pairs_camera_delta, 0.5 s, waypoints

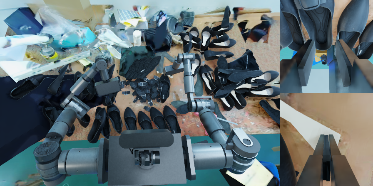R 254 -147 1377, -1 26 96, 97 -24 7, 0. L -183 55 1150, 17 82 54, 96 -25 9, 22. Camera 1243, -2 -37 -93

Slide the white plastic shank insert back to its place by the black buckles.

R: position x=+2 y=+2 z=-1 rotation rx=+0.0 ry=+0.0 rz=+0.0 | L: position x=+0 y=+0 z=+0 rotation rx=-0.1 ry=+0.0 rz=-0.3 grip=+1
